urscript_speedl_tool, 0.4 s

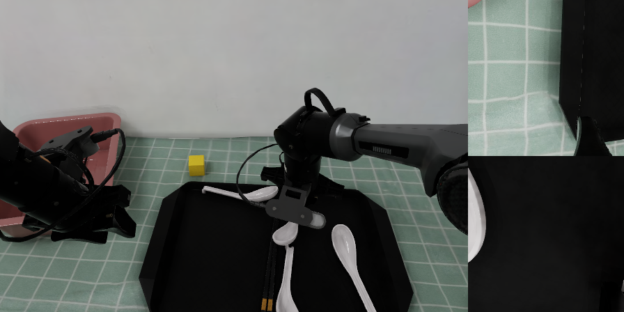R 125 505 442, 14 96 26, -92 4 38, 12. L -168 382 284, 37 90 22, 93 -37 -3, 39. Camera 529, -1 66 75, 100 1 0

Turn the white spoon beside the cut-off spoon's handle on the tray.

speedl(in_tool([-0.010, 0.001, -0.030, 0.01, 0.00, 0.03]), a=5) # right
rq_move(255) # right
speedl(in_tool([0.000, 0.000, 0.000, 0.00, 0.00, 0.00]), a=5) # left
rq_move(155) # left
